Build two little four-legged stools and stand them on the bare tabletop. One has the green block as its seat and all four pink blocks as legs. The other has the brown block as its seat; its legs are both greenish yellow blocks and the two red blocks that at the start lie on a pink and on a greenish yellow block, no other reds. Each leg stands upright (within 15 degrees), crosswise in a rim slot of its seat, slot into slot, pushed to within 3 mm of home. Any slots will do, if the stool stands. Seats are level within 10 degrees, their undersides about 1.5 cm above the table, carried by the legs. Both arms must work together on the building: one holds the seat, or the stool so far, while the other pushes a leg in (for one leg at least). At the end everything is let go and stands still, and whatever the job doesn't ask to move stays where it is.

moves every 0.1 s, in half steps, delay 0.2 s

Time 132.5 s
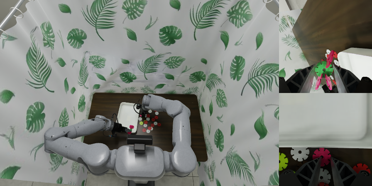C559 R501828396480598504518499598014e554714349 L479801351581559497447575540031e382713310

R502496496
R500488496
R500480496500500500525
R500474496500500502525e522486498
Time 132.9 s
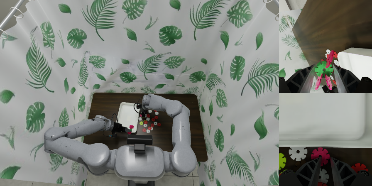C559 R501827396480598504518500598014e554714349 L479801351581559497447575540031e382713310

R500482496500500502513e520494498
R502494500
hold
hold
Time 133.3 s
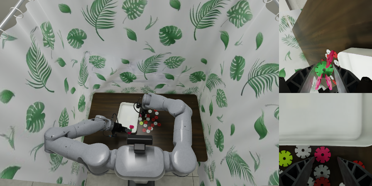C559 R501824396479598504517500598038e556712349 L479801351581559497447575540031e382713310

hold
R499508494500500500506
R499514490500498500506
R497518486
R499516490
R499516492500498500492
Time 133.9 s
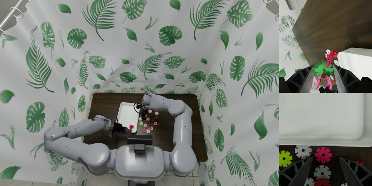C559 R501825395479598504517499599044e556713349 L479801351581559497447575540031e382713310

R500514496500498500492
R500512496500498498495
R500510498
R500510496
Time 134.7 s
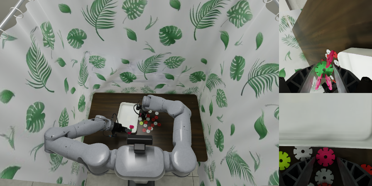C559 R501828394480598504516499599033e555715349 L479801351581559497447575540031e382713310

R499504494498500500494
R499504494498500500494
R500504496500500500504
R500504496
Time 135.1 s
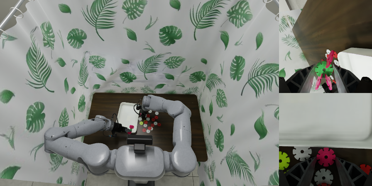C559 R501828395479598504516499599031e555715349 L479801351581559497447575540031e382713310

R500504496
R500504496
R500504496
R500504496
R500504496
R500504496
R500504496
R500504496
R500504496
R500504496
R500504496
R502494498 L500500524
R502484500 L502500548
R506470501 L503498540
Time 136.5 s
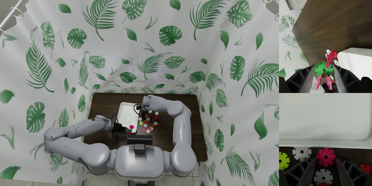C559 R501828394479598504516499599031e555714349 L479801352581559497447575539031e383714311

R508460505 L501498514
R504442500499508506500
R498426496497516510500
R500446502499514508500
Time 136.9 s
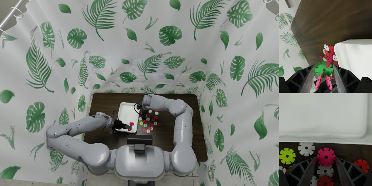C559 R502823393479598504517500599031e558711349 L479802357581559497447575540031e384714314

R497456486495518510500e549490486
R491456465491526515500
R486462451490530521500
R489474443490530521500
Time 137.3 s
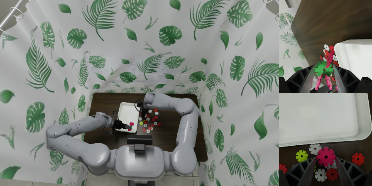C559 R501812391473596504529505595031e567706347 L479801357581559497447575540031e384714314

R489480437490530519500
R487480437490530519500
R487478437490530519500
R487480437490530519500
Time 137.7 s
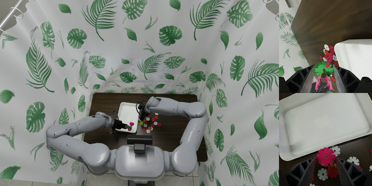C559 R497807379461592505548516586031e581708341 L479801357581559497447575540031e384714314

R487480437490530519500
R487480437490530519500
R487480439490528519500e544534454
R487480437490528519500e540536452
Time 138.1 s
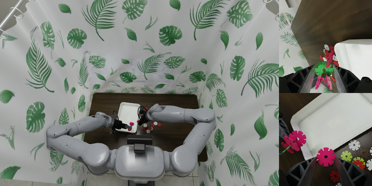C559 R494802367450586509563529572031e591712333 L479801357581559497447575540031e384714314

R485480437488530519500
R484480435488530519500
R481484439489530517500
R479490444489526515500
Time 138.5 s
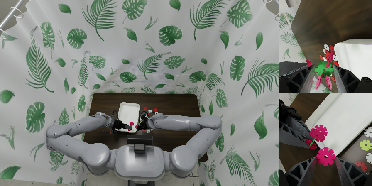C559 R490798355442580515572543554031e598718325 L479801357581559497447575540031e384714314

R483492461493516511500
R483504485497508506500e495524494
R478510502498504504500e486526505
R476514506
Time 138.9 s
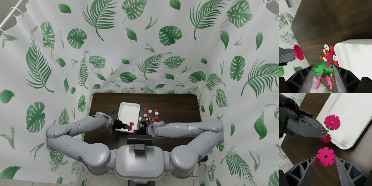C559 R487796346437575521576552540031e600722321 L479801357581559497447575540031e384714314

R478510506498502502500
R482508506
R484506505
R486504505500502502500
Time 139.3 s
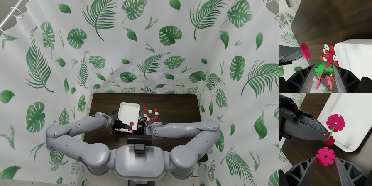C559 R483799347437574521575553538031e598726322 L479801357581559497447575540031e384714314

R486504505
R488506503500502502500
R490504505
R494502503
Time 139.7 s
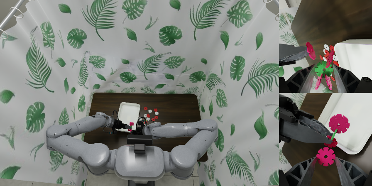C559 R480800348436574522575554537031e596727324 L479801357581559497447575540031e384714314

R498500504
hold
hold
hold
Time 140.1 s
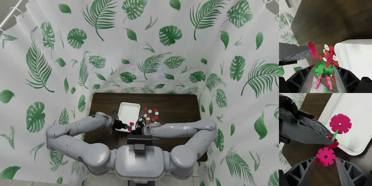C559 R479800348436574522575555537031e595728324 L479801357581559497447575540031e384714314

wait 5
R496500502498502500500
R494502505496502498500
R494502505
R498500504
R500500504
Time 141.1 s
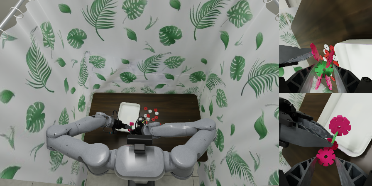C559 R479801349436574521576555535031e594728325 L479801357581559497447575540031e384714314

R501498506
R501498508
R499498510
R499498510
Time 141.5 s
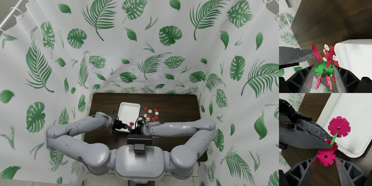C559 R479801349437574521576555535031e594728325 L479801357581559497447575540031e384714314

R499498514
R499498516
R501498516
R501498514
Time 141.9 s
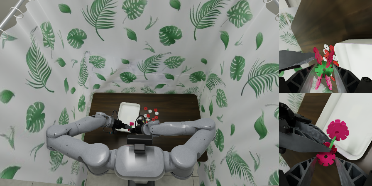C559 R479801351436574521576555535031e593728326 L479801357581559497447575540031e384714314

R501498510
R501498506
R501498506
R501498506
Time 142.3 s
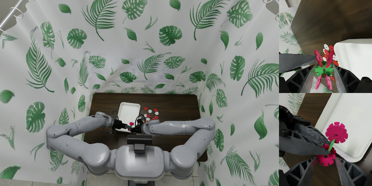C559 R479801352436574521576555535031e593728326 L479801357581559497447575540031e384714314

R501498506
R500498504
R500498504
R500498504
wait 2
R500500500
R502500496
R502500496500500500514
R500500496500500502509
R499502494
R501506490 L500498504
R501506488 L500498504
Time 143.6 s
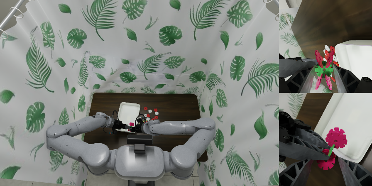C559 R479800353436574522576555535040e593728326 L479801356581558497447575539031e384714314

R501506488 L500500504
R501504490 L500500504
R505496490
R509488491
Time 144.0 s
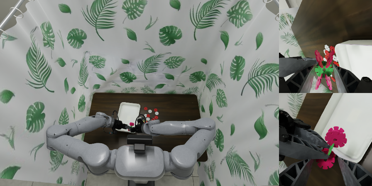C559 R479800353436574522576555535040e594728325 L479801357581558497447575539031e384714314

R530480477499496492500
R547476464499492484500
R549476462499490484500
R557486485501490484500 L499502490497494510500
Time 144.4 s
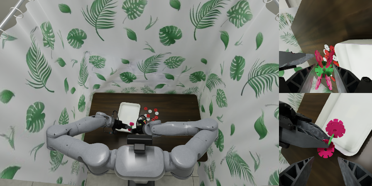C559 R483798348439577519577552536040e597725323 L479801357581559497447575540031e384714314

R569496504500492482500 L498504478496490520500
R569500514501494484500e529480467 L502498472496492518500
R568504520499492484500e523486470 L502498472496492518500
R571508526498492482500 L502500472496492522500
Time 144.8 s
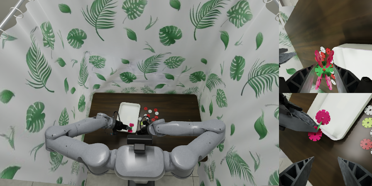C559 R495796345447584514580543542040e602719319 L479803355575566500438570535031e383713312

R567508528501494484500 L504500472496492520500
R567506530501494484500 L504500472496492520500
R571508528500492482500 L502500472496490520500
R567508530501492484500 L506498471496492518500
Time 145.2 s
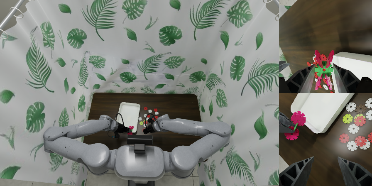C559 R509798348457590509581534547040e606716315 L478804350563578502425560528031e382712311

R567508528499492484500 L506502471496492520500
R571508528500492482500 L504504472496492522500
R567508526501492484500 L505504469496494520500
R567508526499492484500 L506506473496494518500
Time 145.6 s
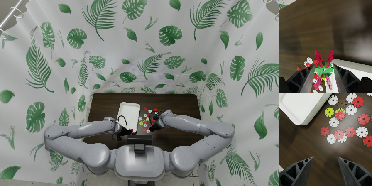C559 R523800352468595505581525553040e608713313 L478805344549587504414547519031e383712313

R571508528498492482500 L506512473494492521500
R567508526501494484500 L504514476494492521500
R564508525501492484500 L506518477496494520500
R568510524498492482500 L505522484496492522500
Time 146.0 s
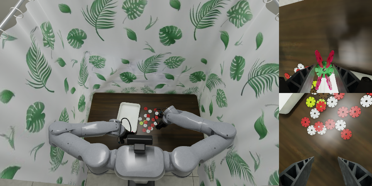C559 R536803357479598502580515558040e608711312 L478807340533594504406533511031e387714320

R567508526499492484500e493462517 L505522484494492521500
R567506528500490482500 L505522490496494520500e541532539
R567502532502490482500 L503524494496492520500e543534536
R559502527501492484500 L505524494494492519500
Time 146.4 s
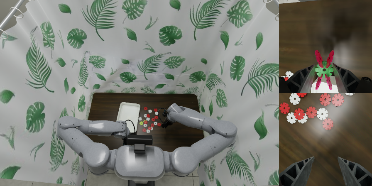C559 R550805360491600500577507563040e608707313 L477811337517599503402517504030e395718329

R540500519501496490500 L504516498497496512500
R515498513 L506522499
R503498506e489472517 L502532498498500504500
Re486466519 L498534498
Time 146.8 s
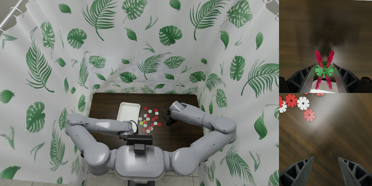C559 R560806364500600500574500567040e606702316 L478815336506600501400506499030e402723335

R503492508 L500526500500500502500
R499494506 L500522500
L500518500500500502500
Re483468517 L500514500
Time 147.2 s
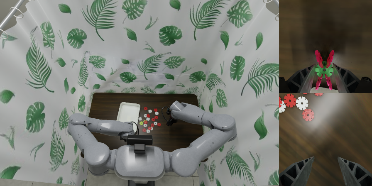C559 R560806365500600500574500567040e605697318 L478821336504600500400504498030e404726336

Re480460522 L500512500
R505494506 L498514500
L500512500
Re481468518 L500508500
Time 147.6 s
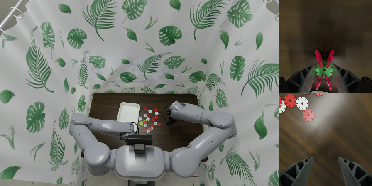C559 R560806365500600500574500567040e603694320 L478824336503600499400503498030e406727336

Re476462522 L500508500
R504496504 L500506500
hold
hold
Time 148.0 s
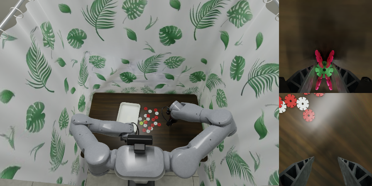C559 R560806365500600500574500567040e601691322 L478825336503600499400503498030e406728336

hold
hold
hold
hold
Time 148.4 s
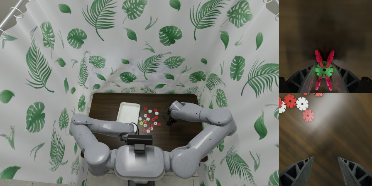C559 R560806365500600500574500567040e601690322 L478825336503600500400503498030e406728336

hold
hold
L500500500500500500514
L500500500500500500506
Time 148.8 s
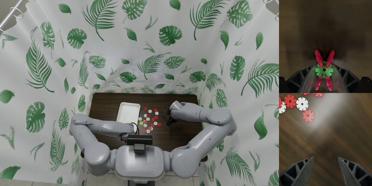C559 R560806365500600500574500567040e600689322 L478825336503600500400503498030e406728336

hold
hold
hold
hold
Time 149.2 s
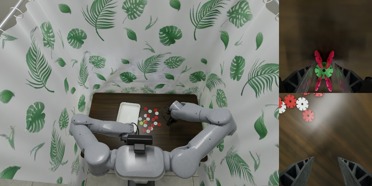C559 R560806365500600500574500567040e600689322 L478825336503600500400503498037e406728336

hold
L500488502
L500476502
L498458500
L498448498
L505448510500484500478
